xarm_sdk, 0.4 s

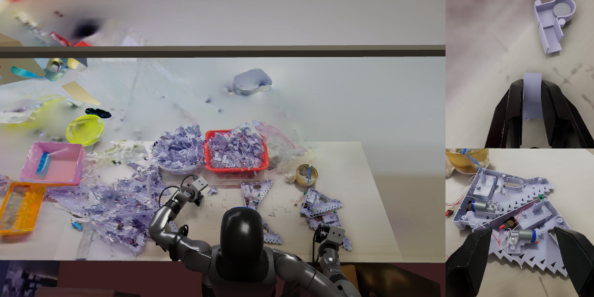R 164 -360 87, 85 -26 -46, -29 -96 1, 58. L 308 180 14, 32 -34 -89, -71 -71 2, 15. Camera -120 45 1102, 54 3 -84, 5 -100 -1
right.set_servo_cartesian([163.8, -359.7, 86.9, 178.9, -62.5, -16.1])
right.set_gripper_position(602)
left.set_servo_cartesian([307.9, 180.3, 14.1, 179.0, -27.5, -44.7])
left.set_gripper_position(152)

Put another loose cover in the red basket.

right.set_servo_cartesian([163.7, -359.7, 86.7, 178.9, -62.5, -16.1])
right.set_gripper_position(617)
left.set_servo_cartesian([310.5, 179.0, 35.8, 179.0, -27.3, -44.6])
left.set_gripper_position(0)
